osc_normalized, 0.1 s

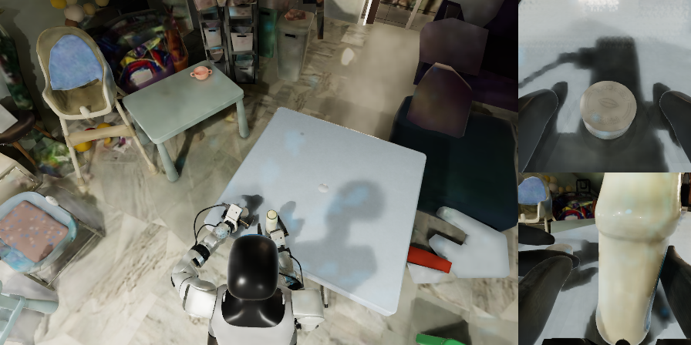R 325 -35 45, 93 37 0, 37 -93 0, 76. L 387 66 16, 77 -46 -43, -52 -86 -1, 77. Camera -125 -22 1077, 56 3 -83, 4 -100 -1

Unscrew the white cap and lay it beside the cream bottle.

[0.003, 0.001, 0.002, 0.000, 0.000, 0.000, -1.00, -0.002, -0.003, 0.001, 0.000, 0.000, 0.000, -1.00]
